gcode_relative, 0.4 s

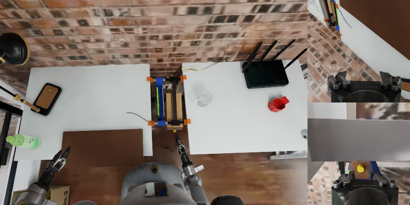R 328 -154 -90, 96 28 0, 0 -1 -100, 35. L 251 420 234, 86 -26 -44, -12 74 -66, 86. Camera 168 5 1148, 31 -1 -95, -4 -100 0

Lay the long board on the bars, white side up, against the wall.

T1 G91 G1 X0.0 Y0.0 Z0.0 A0.0 B0.0 C0.0 S34.0
T2 G91 G1 X-63.8 Y21.6 Z-48.0 A-3.7 B1.7 C5.9 S86.2
